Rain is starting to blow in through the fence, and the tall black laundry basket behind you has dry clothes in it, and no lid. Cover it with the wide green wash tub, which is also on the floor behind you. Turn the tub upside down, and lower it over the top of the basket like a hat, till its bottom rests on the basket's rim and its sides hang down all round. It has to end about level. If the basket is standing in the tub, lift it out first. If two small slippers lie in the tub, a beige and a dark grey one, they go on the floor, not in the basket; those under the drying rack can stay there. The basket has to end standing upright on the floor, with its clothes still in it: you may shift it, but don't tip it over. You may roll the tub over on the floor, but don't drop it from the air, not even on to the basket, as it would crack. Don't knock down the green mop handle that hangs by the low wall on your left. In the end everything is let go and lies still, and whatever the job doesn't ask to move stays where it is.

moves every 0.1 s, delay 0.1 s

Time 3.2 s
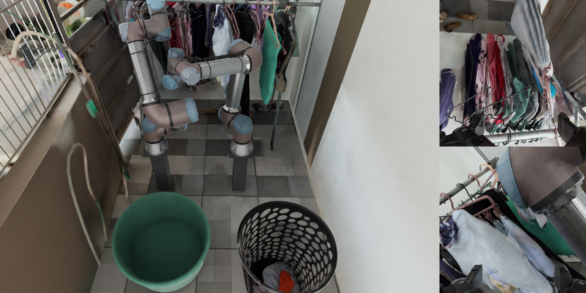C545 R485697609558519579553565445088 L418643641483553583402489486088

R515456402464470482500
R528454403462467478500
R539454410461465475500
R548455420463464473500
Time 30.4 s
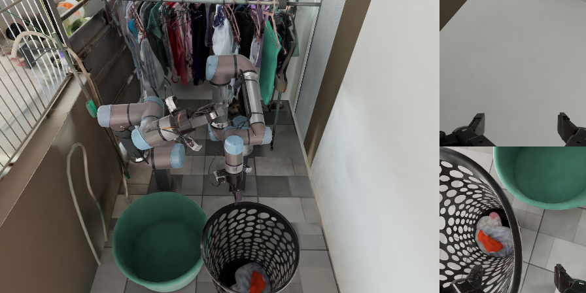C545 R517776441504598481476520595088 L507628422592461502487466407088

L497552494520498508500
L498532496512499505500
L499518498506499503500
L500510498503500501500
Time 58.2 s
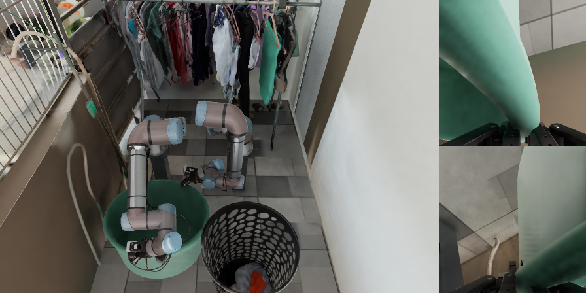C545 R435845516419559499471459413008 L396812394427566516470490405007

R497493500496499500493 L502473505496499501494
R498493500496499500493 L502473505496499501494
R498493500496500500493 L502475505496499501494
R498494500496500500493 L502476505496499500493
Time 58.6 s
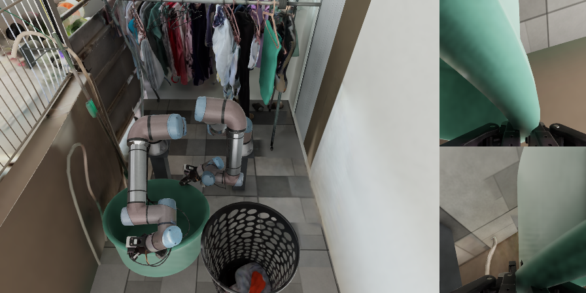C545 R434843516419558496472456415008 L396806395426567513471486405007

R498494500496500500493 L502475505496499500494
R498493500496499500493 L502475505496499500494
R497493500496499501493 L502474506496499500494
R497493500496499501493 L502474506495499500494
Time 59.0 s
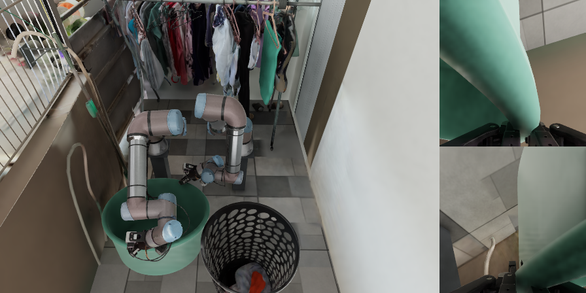C545 R434842516419558495472454416008 L396801396426567511472484406007

R497493500495499501493 L502473506495499500494
R497493500495499500493 L502473506495499500494
R498493499495499500493 L502474506496499500494
R498493499496500500493 L502474506496499501494
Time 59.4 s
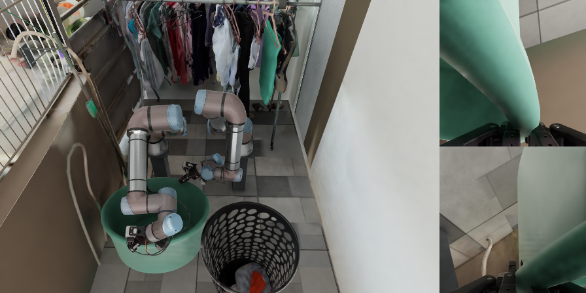C545 R433840516419558492473450417008 L397794398426567507472480406007

R498493499496500500493 L502474506496499501494
R498493499496500500493 L501474506496499501494
R498493499496499500493 L501474507496499501494
R498493499495499500493 L501474507495499500494
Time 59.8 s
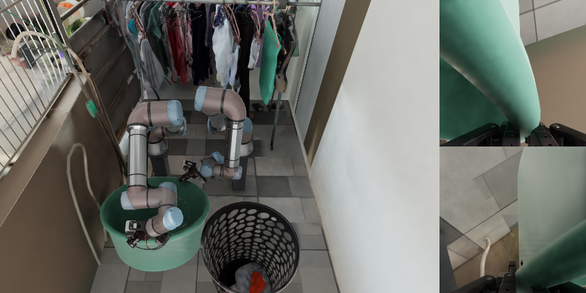C545 R433838516419557490473448419008 L397789399426567505473477406007

R497493498495499501493 L501473507495499500494
R497493498495499501493 L501473507495499500494
R497494498496499501493 L501474506496499500494
R498494498496500500493 L502475506496499500494
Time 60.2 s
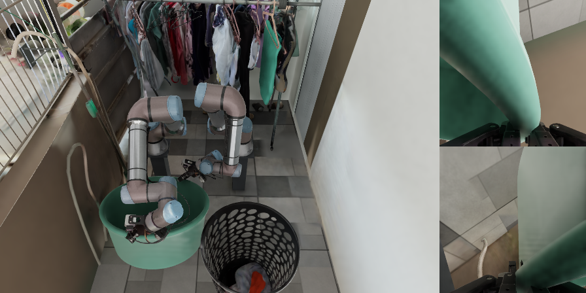C545 R432837516419557487474445420008 L397783401426567502474473407007

R498494498496500500493 L502475507496500500494
R498493498495500500493 L501475507496500500494
R498493498495500500493 L501474507495500501494
R497493498495499501493 L501474507495500501494
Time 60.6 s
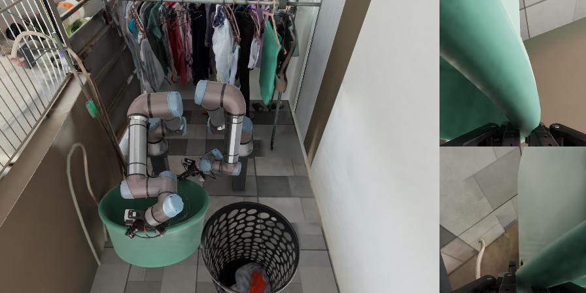C545 R432835516419556485475442422008 L397777402426567499474471408007

R497493498495499501493 L501474507495499501494
R497493497495499501493 L501474507495499501494
R498494497496499500493 L501475507496499500494
R498494497496500500493 L501475507496499500494
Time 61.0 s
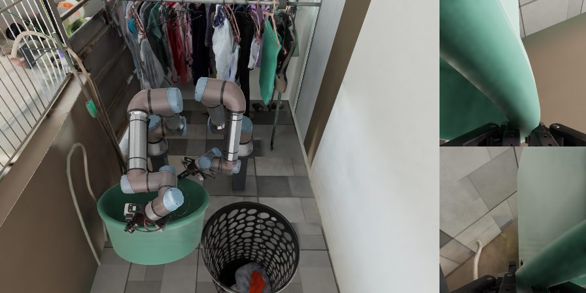C545 R431834516418555483475440424008 L398773403425566497475467409007

R498494497496500500493 L501475507496500500494
R498493497496500500493 L501475508496500500494
R498493497495500501493 L501474508495500501494
R498493497495500501493 L501474508495500501494
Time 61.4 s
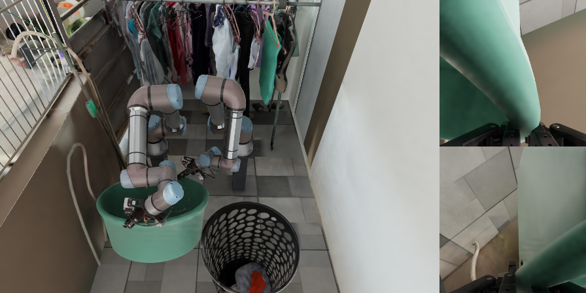C545 R431832515418554481476437426008 L398766405425566494475464410007

R498493497495500501493 L501474508495499501494
R498493496495500501493 L500474508495499501494
R497493496495500500493 L500475508495499500494
R497493496495499500493 L500475508495500500494
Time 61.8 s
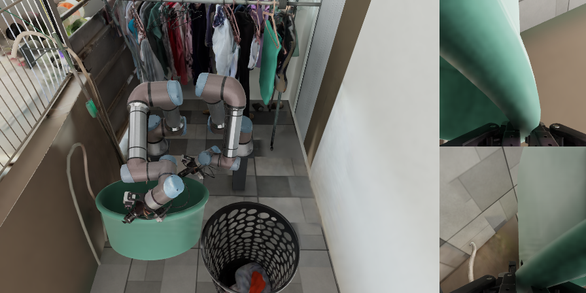C545 R430830514418553478476434429008 L398761407425565491476460411007

R497493496495499500493 L501475508495500500494
R497493496495499501493 L501474508495500501494
R498493495495500501493 L501474508495500501494
R498493495495500501493 L501474508495500501494
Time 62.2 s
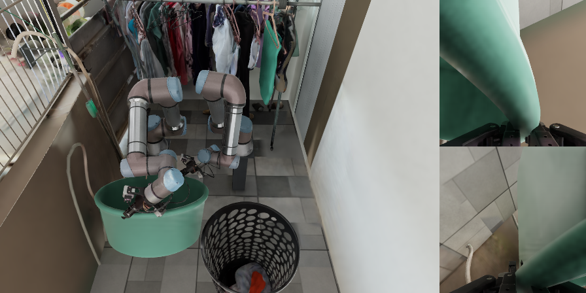C545 R430829514418552476477432431008 L398756409425565489476458413007

R498493495495500501493 L500474509495500501494
R498493495495500501493 L500474509495500501494
R498494495496500501493 L500476508496500501494
R498494495496500501493 L501476508496500501494
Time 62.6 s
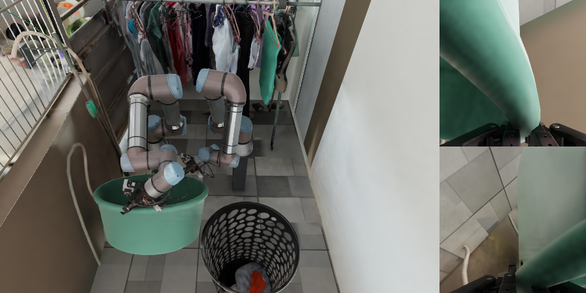C545 R429827513418551474477429433008 L398750410424564487476454414007

R497494494496500501493 L501476508496499501494
R497493494495500501493 L501475509495499501494
R497493494495500501493 L501475509495499501494
R497493494495500501493 L501474509495500501494
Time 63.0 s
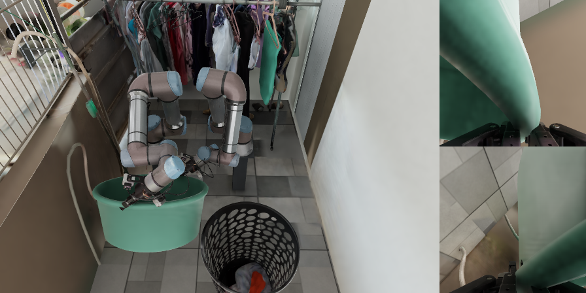C545 R429826512417549473478427436008 L398745412424563485477451416007

R497493494495500501493 L501474509495500501494
R497493494495500501493 L501474509495500501494
R498493494495500501493 L501476509495500501494
R498493494495499501493 L501476509495500501494
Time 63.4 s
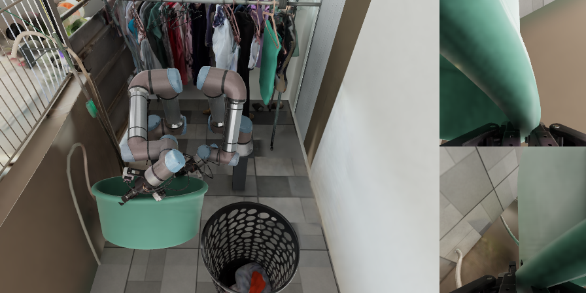C545 R428824511417547471478424439008 L399738414423561482477447418007

R498493493495499501493 L502476509495500501494
R497493493495499501493 L502475509495500501494
R497493492495500501493 L502475509495500501494
R497492492495500501493 L502474509495499501494
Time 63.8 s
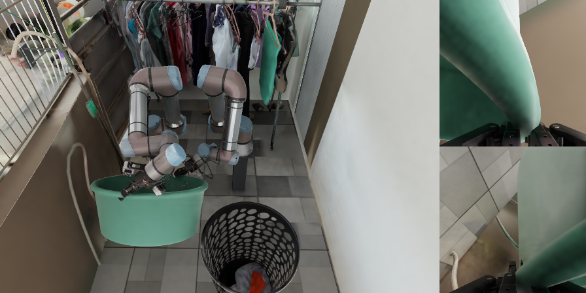C545 R428822509417546469479422441008 L399734416423560480478445420007

R497492492495500501493 L502474509495499501494
R497492492495500501493 L502474509495499501494
R497492492495500501493 L502475509495499501494
R497492492495500501493 L502475509495500501494
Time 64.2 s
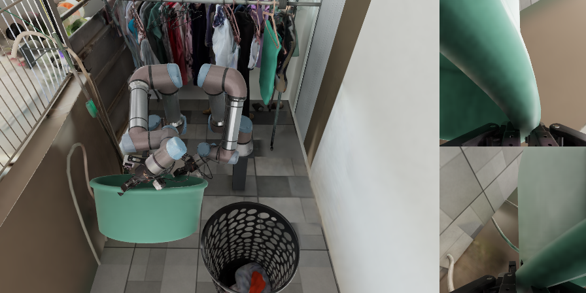C545 R427821508416544467480420444008 L399728418422559477479442422007

R497492491494500501493 L502475509494500501494
R497492491494499501493 L502475509494500501494
R497492490494499501493 L503474510494500501494
R497492490494499501493 L503474510494499501494
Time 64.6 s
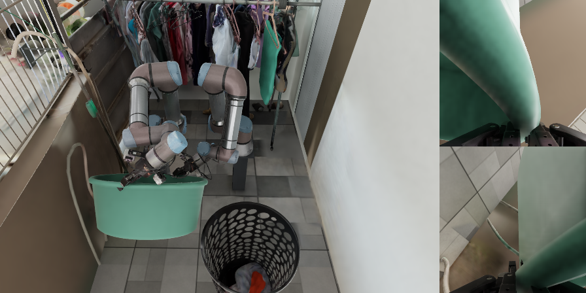C545 R427819506416542465481417447008 L400723420422557474479438424007

R497492490495499501493 L503475510495499501494
R497492490495499501493 L503475510495499501494
R497492491495500501493 L503476509495499501494
R497492490495500501493 L503476509495499501494
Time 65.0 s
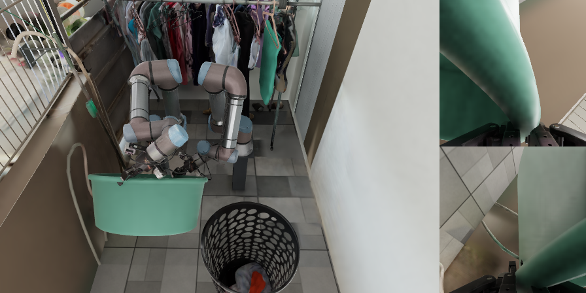C545 R426817504416540463482415451008 L401717422422556472480435427007

R497491490494499501493 L504476509494499501494
R497491489494499501493 L504475509494499501494
R497491489494499501492 L504475509494499501494
R497491489494499502492 L504475509494499501494
